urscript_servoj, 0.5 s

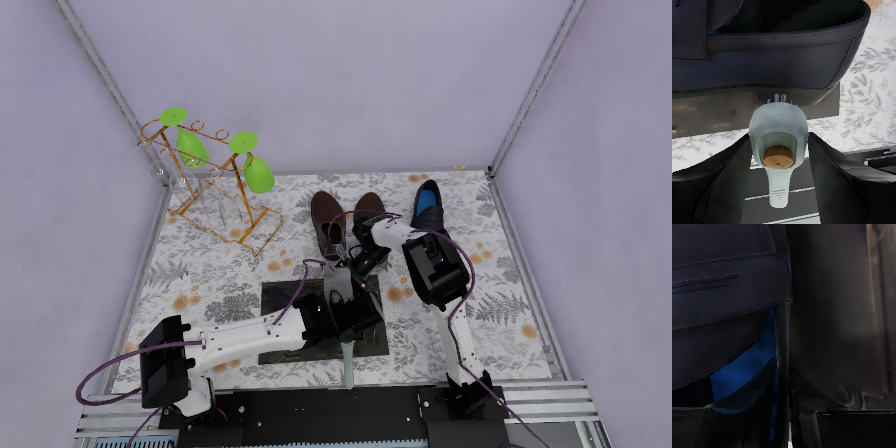R joints 26 133 92 -63 -58 -38, 258 -35 38, -49 70 -52, 57 -20 -80, 8. L joints -72 95 77 -51 -26 -68, 158 -32 134, 52 -17 -84, -3 -98 18, 43. Camera -123 -7 973, 56 -1 -83, -2 -100 0
servoj([0.4479, 2.3292, 1.6056, -1.1083, -1.0088, -0.6653]) # right
rq_move(231) # right
servoj([-1.2605, 1.6522, 1.3433, -0.8829, -0.4506, -1.1917]) # left
rq_move(135) # left

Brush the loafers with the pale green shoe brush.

servoj([0.4592, 2.3245, 1.6021, -1.1144, -0.9663, -0.6562]) # right
rq_move(255) # right
servoj([-1.3078, 1.8344, 1.5098, -0.8042, -0.5481, -1.2788]) # left
rq_move(255) # left
